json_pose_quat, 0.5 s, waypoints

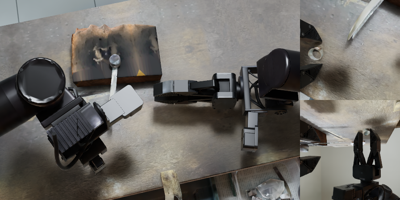R 413 -25 80, 8 99 -7, 4 7 100, 28. L 302 139 15, -4 6 -100, -84 -55 0, 46. Camera 143 16 971, 28 -2 -96, -8 -100 0
{"right": {"position": [0.413, -0.025, 0.080], "rotation": [0.016, 0.044, 0.730, 0.681], "gripper": 0.028}, "left": {"position": [0.302, 0.139, 0.015], "rotation": [0.019, -0.879, 0.475, 0.030], "gripper": 0.046}}

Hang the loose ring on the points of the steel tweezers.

{"right": {"position": [0.412, -0.025, 0.080], "rotation": [0.016, 0.042, 0.730, 0.682], "gripper": 0.029}, "left": {"position": [0.300, 0.138, 0.015], "rotation": [0.017, -0.879, 0.476, 0.031], "gripper": 0.016}}
